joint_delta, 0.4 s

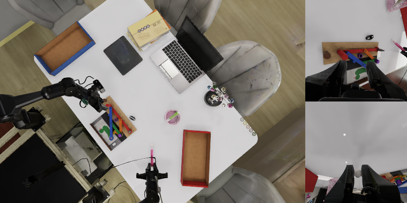R joints -28 105 -62 41 48 80, 359 -346 50, 33 39 -86, -77 63 0, 13. L joints -19 111 -85 -31 58 -6, 376 72 126, 16 -51 -84, -4 -86 52, 36. Camera 533 -142 1063, 6 7 -100, 77 -64 0

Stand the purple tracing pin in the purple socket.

R493540536514441448496 L459489524623424644501
